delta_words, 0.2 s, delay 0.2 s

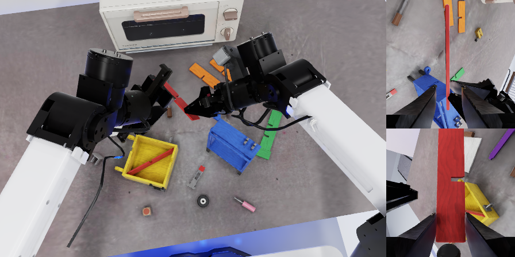R -2 567 251, -83 56 -4, 50 76 42, 31. L -54 532 248, 50 76 42, 57 -65 49, 27. Camera 764, 0 94 34, 100 0 0

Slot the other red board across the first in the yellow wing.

R up 2 tipaway 0 close 12 L right 8 down 14 away 5 tipnear 1 open 1
